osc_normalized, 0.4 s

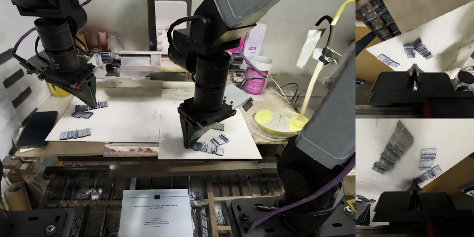R 181 -84 16, 4 -3 -100, -89 -46 -2, 0. L 306 155 40, 13 1 -99, 91 -39 12, 0. Camera -162 -10 347, 79 -10 -61, -9 -100 4

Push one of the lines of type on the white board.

[-0.021, -0.036, 0.000, -0.018, 0.031, 0.006, 1.00, 0.170, 0.105, -0.033, -0.032, 0.044, 0.350, 1.00]
